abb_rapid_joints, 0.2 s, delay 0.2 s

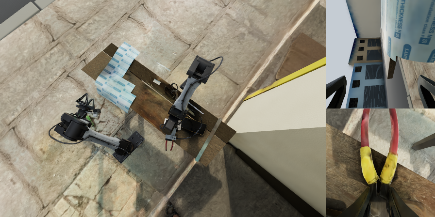R joints 105 105 57 -22 -9 -19, -124 50 42, -24 29 -92, 81 58 -3, 25. L joints 18 136 50 62 82 115, 407 266 56, 42 -90 -6, -2 6 -100, 97. Camera -110 132 1077, 12 -14 -98, -72 -69 1
T_ROB_R: MoveAbsJ [105.1,104.7,56.9,-21.7,-9.3,-18.6], vmax, fine, tool0;
T_ROB_R: g_MoveTo 24.9;
T_ROB_L: MoveAbsJ [18.1,135.8,49.6,61.6,82.1,114.7], vmax, fine, tool0;
T_ROB_L: g_MoveTo 97.3;

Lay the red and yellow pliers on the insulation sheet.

T_ROB_R: MoveAbsJ [104.9,100.4,59.5,-24.1,-9.8,-19.0], vmax, fine, tool0;
T_ROB_R: g_MoveTo 14.4;
T_ROB_L: g_MoveTo 98.2;
